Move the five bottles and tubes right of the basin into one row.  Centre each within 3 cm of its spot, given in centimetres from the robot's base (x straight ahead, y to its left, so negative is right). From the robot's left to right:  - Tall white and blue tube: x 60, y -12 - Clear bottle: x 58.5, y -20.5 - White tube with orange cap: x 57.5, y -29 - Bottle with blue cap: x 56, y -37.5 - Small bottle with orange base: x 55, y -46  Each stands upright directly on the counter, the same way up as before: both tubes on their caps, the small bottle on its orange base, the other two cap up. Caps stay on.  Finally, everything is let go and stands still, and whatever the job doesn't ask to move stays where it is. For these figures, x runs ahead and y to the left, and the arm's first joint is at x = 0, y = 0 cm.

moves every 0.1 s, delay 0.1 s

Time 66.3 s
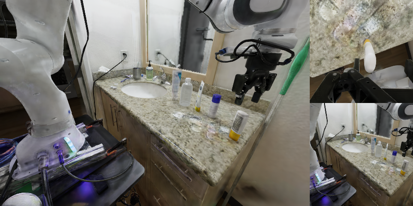C526 R582548338501600499597499525072e464453344

R492496490501506501500
R492496490501506501500
R492496491501505501500
R493495494501504501500
R494495497
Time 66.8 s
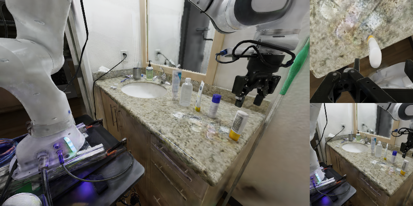C526 R581549335500600499598500518072e464453343

R495494499
R496494500
R496494500
R496495500
R496497500
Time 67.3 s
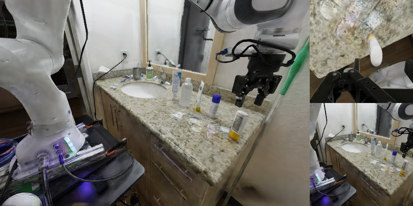C526 R581548334501600499599500517072e464452343

R496498500
R497500501
R498500502
hold
hold
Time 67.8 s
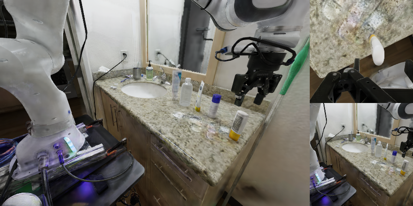C526 R580547335500600500599500517072e463452342

hold
hold
hold
R501510499500499499484
R501521500500498499484
R501530500500498499487
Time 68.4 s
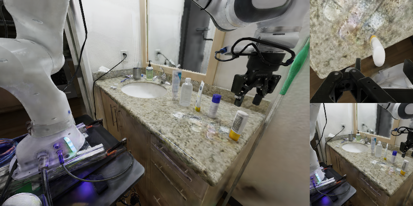C526 R579549335499600500599501517059e463452342

R504533499
R507532499500497498500
R508524498500497498500
R509520498500497497500
R509517498500497497500
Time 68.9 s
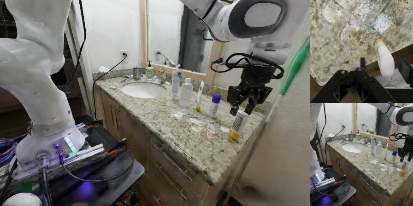C526 R577557335497600500599503517056e465453343

R509516498500497497500
R509517498500497497500
R509517498500497497500
R509517498500497497500
R509517498500497497500
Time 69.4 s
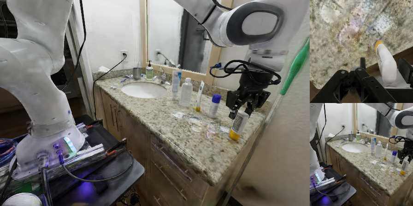C526 R578561335498600500599502517056e466454343

R509513498500497497500
R509510498500497497500
R509508498500497497500
R508506499500497497500
R508506499500497497500
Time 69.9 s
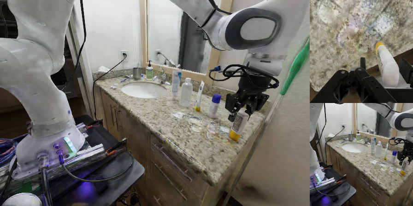C526 R578563335498600500598502517056e467455343

R507506498
R504505499
R503503499
hold
hold
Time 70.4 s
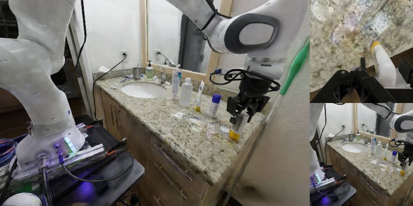C526 R580565335500600500598500519056e467456343

R500498500
R500498500
R500498500
R500498500
R500498500
R500498500
R500498500
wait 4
R499499500500500501460
R499499500500500501460
R499499500500500501460
R498500500500500501460
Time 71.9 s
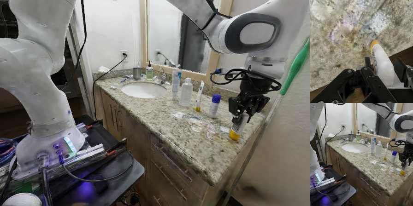C526 R580564334501600500598499519032e467456343

R498500500500500501468
R498500501500500501477
R498500501500500501477
R498500500500500501477
R499500500
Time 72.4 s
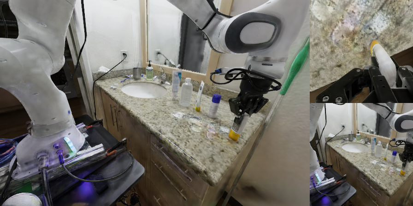C526 R580564335500600500598500519023e467456343

hold
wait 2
R501494500
R501488500
R501478500
R500471500
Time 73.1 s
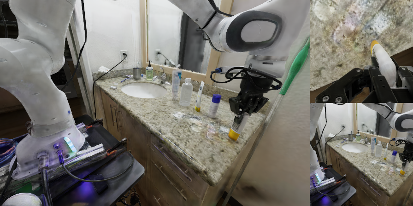C526 R580562335499600500598501519023e467455343

R500476500
R499484500
R499493499
R499498498
R499500498
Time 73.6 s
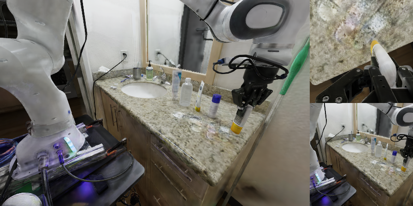C526 R580556335500600501598500520023e465454343

R499500498
R499500498
R499500498
hold
hold
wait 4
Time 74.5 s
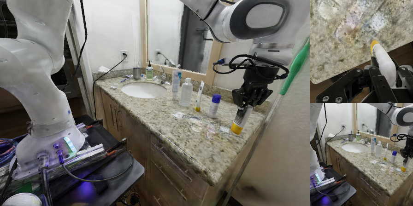C526 R580556334500600500598500520023e465454343

hold
R502500509500496500490
R506500517500491500490
R510500529500483499490
R515500538500477499490
R519501542500473499490
R522502542500472500490
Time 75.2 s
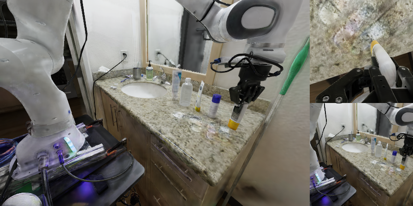C526 R581556344500600500593500536023e466455345

R520504529500479500490
R520508524500481501490
R519510521501482501490
R518510521501482501490
R515509516501486501490
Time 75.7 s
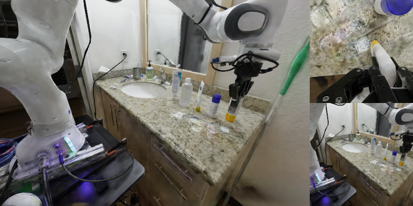C526 R585557355501600500583500556023e468457348

R513512510500490501490
R511514505500493501490
R509515503501494501490
R509515503501495500490
R509515504501495500490
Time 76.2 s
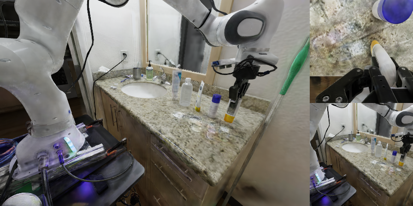C526 R586560357499600499579501561023e470460348

R510514504501496499490
R511514504501496499490
R512513504501496499490
R513511504501496498490
R513508504502496498490
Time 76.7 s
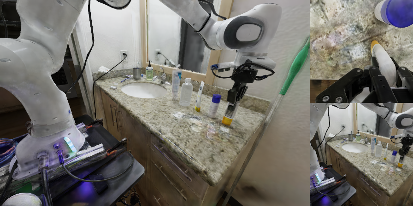C526 R585563357498600499579502561023e471461349

R513506503502496498490
R513505503502496498490
R513505503502497498490
R512505503502497498490
R511505503502497498490
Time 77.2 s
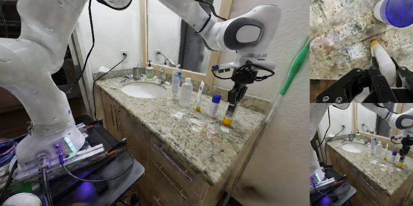C526 R586564358499600499578502563023e472462349

R508504502
R505503501
R502503501
R500503502
R498503502
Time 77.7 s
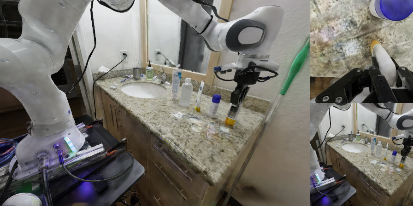C526 R589564358500600500576500565023e473463348

R498503502
R498503502
R498503502
R498503501
R497503501500500501534
R497503501500500501534
R497503501500500501534
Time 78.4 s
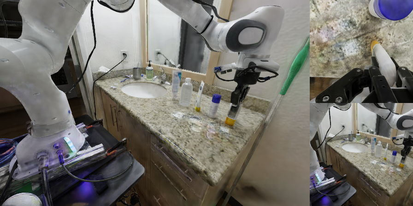C526 R589565358500600501576500564032e473464348

R498499500499500500524
R500486499499501500515
R500476499499501499505
R499462499
R496451498
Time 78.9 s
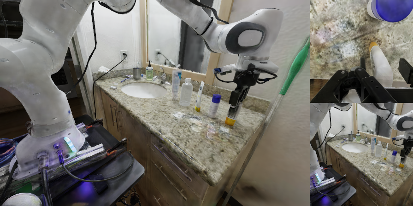C526 R590564359502600501576498565056e473464348

R493445497
R491444496
R490453494498501503500
R490462494498501503500
R491476493498501503500
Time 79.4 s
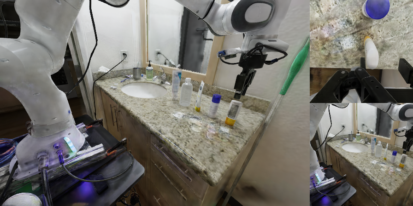C526 R590547360502600502576497565056e471460348

R492486493497501503500
R492491493497501503500
R492493493497501503500
R493493493497501502500
R493493493497501502500
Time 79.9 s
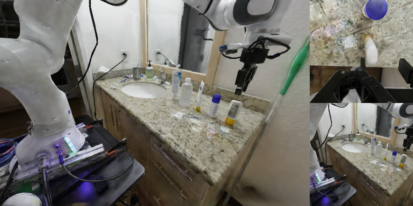C526 R590546360501600502576498565056e470459348

R494493494497501502500
R495494496
R497496498
R498498500
hold
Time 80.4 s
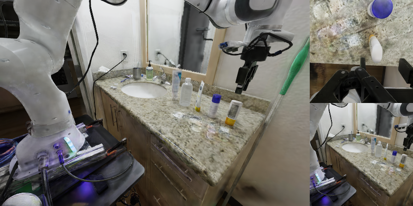C526 R588544358500600500576500565056e470459348

hold
hold
hold
hold
hold
